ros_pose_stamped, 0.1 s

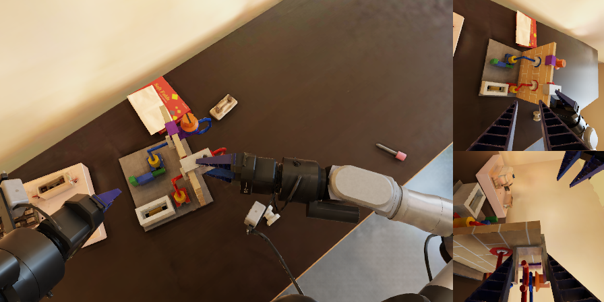R 402 -54 162, 46 88 -4, 9 0 100, 46. L 381 114 252, 52 -49 -70, 17 -74 65, 33. Camera 191 -20 810, 32 -14 -94, -39 -92 0
right_pose: {position: {x: 0.4016, y: -0.0542, z: 0.1621}, orientation: {x: 0.200, y: 0.692, z: 0.680, w: 0.140}}
right_gripper: {position: 0.0460}
left_pose: {position: {x: 0.3814, y: 0.1137, z: 0.2517}, orientation: {x: 0.906, y: 0.172, z: 0.225, w: 0.316}}
left_gripper: {position: 0.0335}

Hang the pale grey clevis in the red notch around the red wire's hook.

right_pose: {position: {x: 0.4068, y: -0.0537, z: 0.1609}, orientation: {x: 0.198, y: 0.689, z: 0.683, w: 0.142}}
right_gripper: {position: 0.0001}
left_pose: {position: {x: 0.3815, y: 0.1137, z: 0.2516}, orientation: {x: 0.906, y: 0.173, z: 0.225, w: 0.315}}
left_gripper: {position: 0.0341}
